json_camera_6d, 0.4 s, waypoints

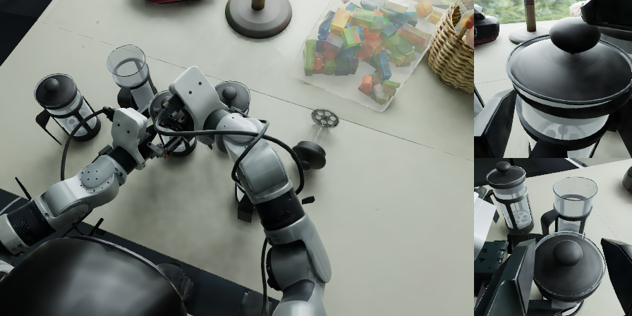R -112 -94 596, -72 -43 54, 65 -69 31, 50. L -121 -77 656, 59 -67 45, 81 54 -24, 68. Camera 686, 0 -39 -92
{"right": {"position": [-0.112, -0.094, 0.596], "rotation": [-0.244, -0.577, -0.780, 0.649, -0.694, 0.311], "gripper": 0.050}, "left": {"position": [-0.121, -0.077, 0.656], "rotation": [0.084, -0.504, -0.859, 0.806, 0.542, -0.240], "gripper": 0.068}}

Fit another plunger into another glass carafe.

{"right": {"position": [-0.052, -0.107, 0.570], "rotation": [-0.429, -0.272, -0.861, 0.565, -0.825, -0.021], "gripper": 0.050}, "left": {"position": [-0.120, -0.081, 0.652], "rotation": [0.080, -0.504, -0.860, 0.804, 0.543, -0.243], "gripper": 0.053}}
